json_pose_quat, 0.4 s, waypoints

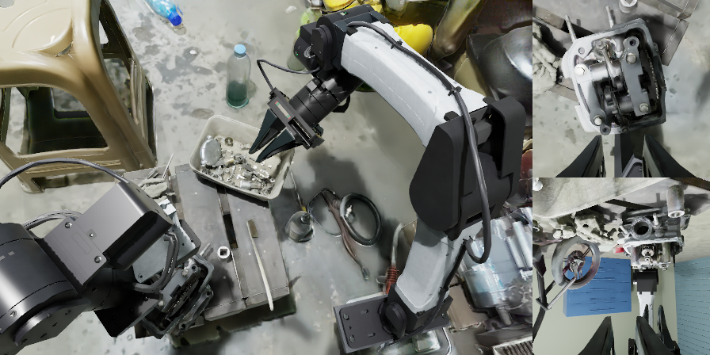R 298 -105 170, -36 77 -53, -91 -42 -1, 16. L 131 94 193, 6 -19 -98, -88 -47 3, 26. Camera 57 -2 716, 33 -18 -93, -21 -97 11
{"right": {"position": [0.298, -0.105, 0.170], "rotation": [0.262, -0.740, 0.468, 0.407], "gripper": 0.016}, "left": {"position": [0.131, 0.094, 0.193], "rotation": [0.063, 0.853, -0.512, 0.076], "gripper": 0.026}}

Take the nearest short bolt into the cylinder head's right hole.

{"done": true}
